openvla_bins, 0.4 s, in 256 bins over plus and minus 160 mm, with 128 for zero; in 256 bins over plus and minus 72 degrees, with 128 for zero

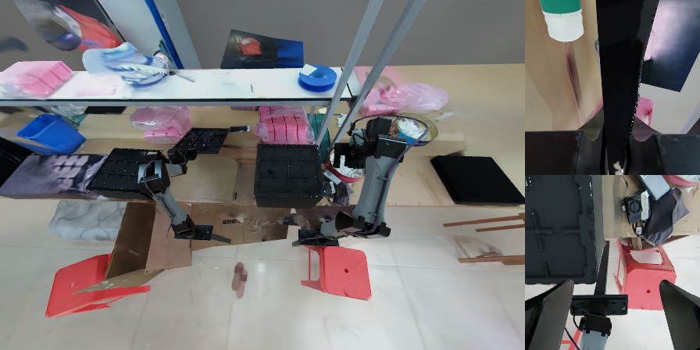R 364 -41 652, 7 1 100, 100 4 -7, 86. L -467 -185 1035, 3 -68 73, 0 -73 -68, 9. Camera 1740, -4 -46 -88

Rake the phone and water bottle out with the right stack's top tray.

128 128 128 128 128 128 255 134 88 193 133 129 128 0
